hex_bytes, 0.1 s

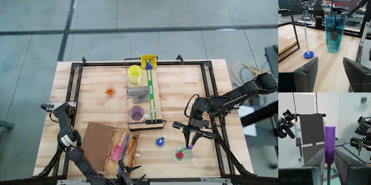R 210 788 85, -32 4 -95, -95 0 32, 13. L -5 909 -22, 83 24 50, 51 0 -86, 40. Camera 1036, -2 92 40, 100 2 0

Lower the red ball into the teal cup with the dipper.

7D57FE802800800800FFF80080080080080080080C
